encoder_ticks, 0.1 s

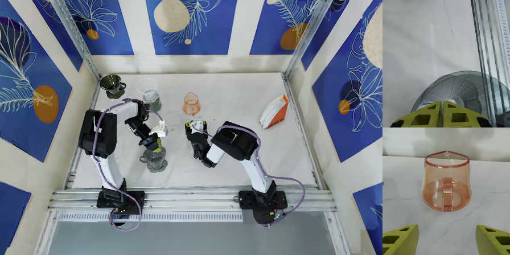R joints 54 124 42 70 46 8, 366 -16 63, 98 13 -16, 13 -99 2, 50. L joints -12 105 67 -75 41 82, 206 147 85, -45 -56 -69, -86 6 51, 0. Camera -207 -15 950, 52 2 -85, 0 -100 -2
2658,3463,2524,2849,2566,2138,50,1908,3247,2805,1189,2512,2982,0

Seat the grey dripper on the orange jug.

2658,3463,2524,2849,2566,2138,50,1908,3250,2812,1209,2513,2981,0
